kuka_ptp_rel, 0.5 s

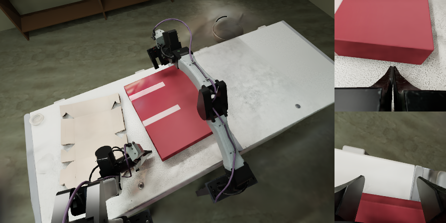R joints 4 153 145 -28 -9 -8, 677 -167 91, 78 20 -59, 26 -96 2, 87. L joints -8 94 16 45 66 30, 240 48 39, 21 -95 -22, -97 -22 4, 0. Camera 31 49 793, 43 -17 -89, -37 -93 0

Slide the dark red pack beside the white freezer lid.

R: PTP_REL {A1 -0.05, A2 0.00, A3 -0.05, A4 0.08, A5 -0.19, A6 -0.27}
L: PTP_REL {A1 -0.11, A2 -0.25, A3 0.22, A4 -0.70, A5 -0.14, A6 0.31}
